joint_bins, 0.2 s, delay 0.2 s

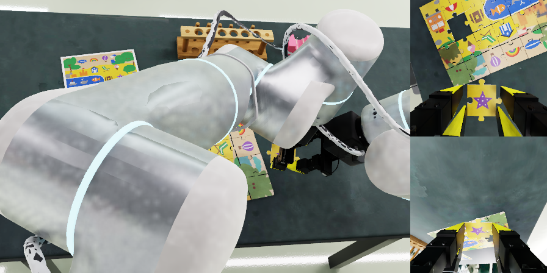R joints 49 -39 -32 128 21 74 105, 531 -135 71, 12 48 -87, -97 24 1, 49. L joints -45 -73 31 82 11 39 -113, 539 -102 70, -1 0 -100, 97 -24 -1, 63. Camera 145 206 850, 48 -16 -86, -7 -99 15

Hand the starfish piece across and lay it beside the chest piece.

128 128 128 128 128 128 128 129 128 128 128 128 128 128 128 180
